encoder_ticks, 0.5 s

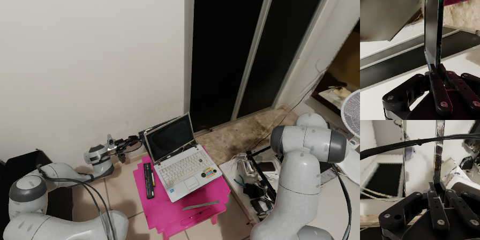R joints -6 40 -35 -116 57 137 -103, 460 -661 167, 16 16 -97, -40 91 9, 12. L joints -106 -78 118 -110 -39 140 68, 657 279 265, 46 -89 -6, 29 22 -93, 10. Camera -113 49 1234, 68 -2 -73, -4 -100 -2
1975,2504,1649,730,2693,3609,871,12,845,1157,3396,799,1609,3642,2824,10

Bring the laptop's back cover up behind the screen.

2066,2369,1611,624,2606,3627,897,0,909,1176,3334,710,1614,3692,2926,0
